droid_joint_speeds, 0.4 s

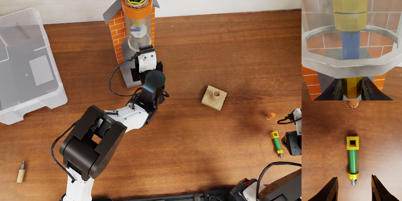R joints -58 78 50 -54 -13 -61, 165 -438 91, 26 1 -97, 6 -100 1, 35. L joints -39 119 63 52 -49 -4, 487 24 171, 98 18 -7, 18 -98 3, 20. Camera 23 29 893, 37 -3 -93, -8 -100 0

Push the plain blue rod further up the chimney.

[0.00, 0.00, 0.00, 0.00, 0.00, 0.00, 0.64, 0.00, 0.05, -0.02, 0.07, 0.00, 0.00, 0.92]
